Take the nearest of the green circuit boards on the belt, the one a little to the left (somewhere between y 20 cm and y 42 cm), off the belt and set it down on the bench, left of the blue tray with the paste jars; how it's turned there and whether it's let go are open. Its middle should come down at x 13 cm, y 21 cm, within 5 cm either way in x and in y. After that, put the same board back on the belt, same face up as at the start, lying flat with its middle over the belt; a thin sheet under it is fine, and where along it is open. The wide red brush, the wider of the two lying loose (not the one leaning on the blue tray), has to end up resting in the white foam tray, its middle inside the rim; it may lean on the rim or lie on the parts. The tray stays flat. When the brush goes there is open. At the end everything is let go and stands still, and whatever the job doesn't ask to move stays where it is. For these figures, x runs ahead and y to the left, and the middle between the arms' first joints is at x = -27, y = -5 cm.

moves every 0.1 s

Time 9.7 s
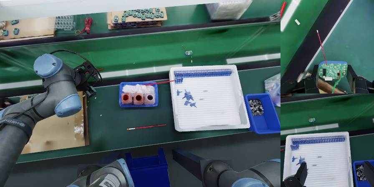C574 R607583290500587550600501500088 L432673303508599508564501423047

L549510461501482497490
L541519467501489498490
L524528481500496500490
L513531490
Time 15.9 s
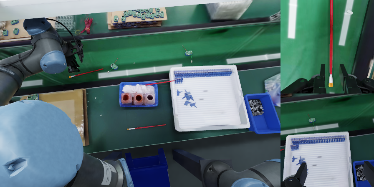C574 R607583290500587550600501500088 L410675334500600500526500404025

L496541499
L498537499
L500526500
L500520499
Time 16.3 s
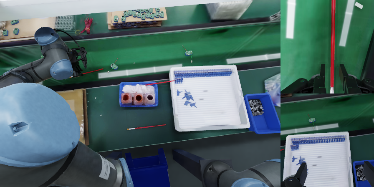C574 R607583290500587550600501500088 L409686334500600500527500404025

L499510500
L500507499
L499503500500500500476
L499503500500500500476
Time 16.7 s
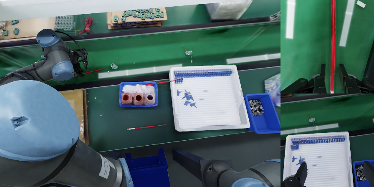C574 R607583290500587550600501500088 L409688334500600500527500404016

L499503500500500500477
L500502500500500500493
L500502500500500500495
L500502500500500500495
L499502500500500500495
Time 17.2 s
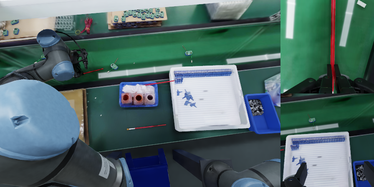C574 R607583290500587550600501500088 L409689334500600500527500404006

L499502500500500500514
L500502500500500500508
L500502500500500500508
hold
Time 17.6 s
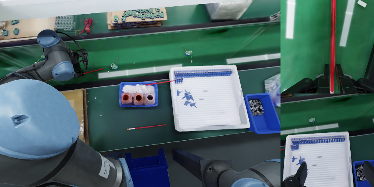C574 R607583290500587550600501500088 L409689334500600500527500404013

L500501500500500500487
L500501500500500500487
L500501499500500500488
L500501499500500500495
